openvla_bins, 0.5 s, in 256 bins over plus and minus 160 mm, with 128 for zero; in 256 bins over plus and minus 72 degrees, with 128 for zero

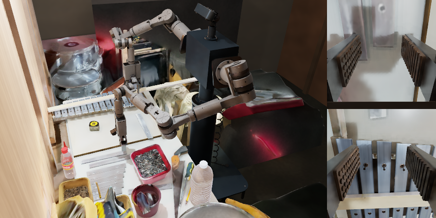R -184 -103 1833, 0 82 57, -94 20 -27, 49. L -215 193 1573, 0 82 57, -32 -54 78, 43. Camera 1103, 0 -83 -56

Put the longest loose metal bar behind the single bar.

127 121 128 128 128 127 159 128 129 129 128 128 128 122
